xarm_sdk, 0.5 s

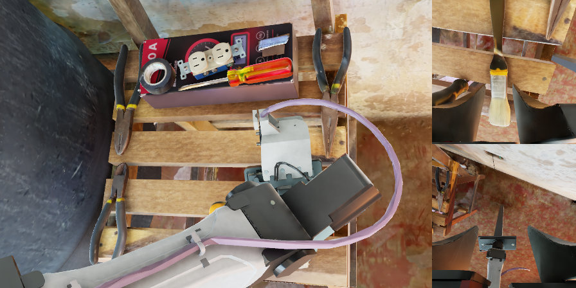R 271 -349 315, 44 0 -90, -1 -100 -1, 87. L 137 74 22, 50 1 -87, -20 -97 -13, 46. Camera 6 12 685, 37 19 -91, -25 -92 -29
right.set_servo_cartesian([271.3, -349.1, 315.4, -179.5, -26.3, -0.5])
right.set_gripper_position(850)
left.set_servo_cartesian([136.9, 74.2, 22.3, -171.6, -28.8, -15.7])
left.set_gripper_position(450)

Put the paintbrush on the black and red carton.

right.set_servo_cartesian([271.4, -349.1, 315.6, -179.5, -26.4, -0.5])
left.set_servo_cartesian([136.8, 74.9, 20.7, -171.4, -28.7, -15.8])
left.set_gripper_position(9)
